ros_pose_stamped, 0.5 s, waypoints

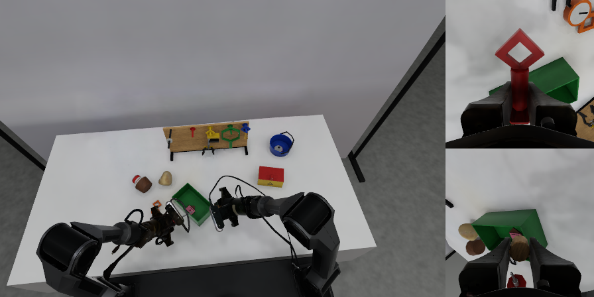R 279 -26 100, 36 50 -79, -81 -25 -53, 22. L 239 157 84, 41 -27 -87, 87 38 30, 16. Camera -89 -33 1042, 56 -3 -83, -8 -100 -2
right_pose: {position: {x: 0.2795, y: -0.0260, z: 0.1000}, orientation: {x: -0.791, y: 0.519, z: -0.014, w: 0.323}}
right_gripper: {position: 0.0222}
left_pose: {position: {x: 0.2389, y: 0.1568, z: 0.0842}, orientation: {x: 0.555, y: 0.792, z: 0.009, w: 0.254}}
left_gripper: {position: 0.0159}

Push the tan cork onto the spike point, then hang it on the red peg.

right_pose: {position: {x: 0.2797, y: 0.0289, z: 0.1163}, orientation: {x: -0.781, y: 0.316, z: 0.278, w: 0.462}}
right_gripper: {position: 0.0091}
left_pose: {position: {x: 0.2401, y: 0.1476, z: 0.0919}, orientation: {x: 0.556, y: 0.777, z: -0.002, w: 0.295}}
left_gripper: {position: 0.0000}
